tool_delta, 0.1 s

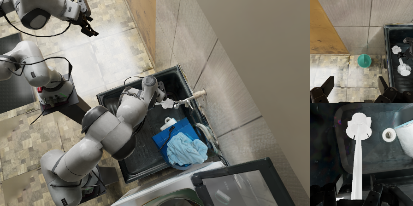R -26 1327 437, 0 100 0, 24 0 -97, 61. L -303 877 684, 44 88 21, 37 3 -93, 88. Camera 2134, 0 95 31, 100 0 0

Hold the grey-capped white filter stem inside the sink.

R504498504500502501499
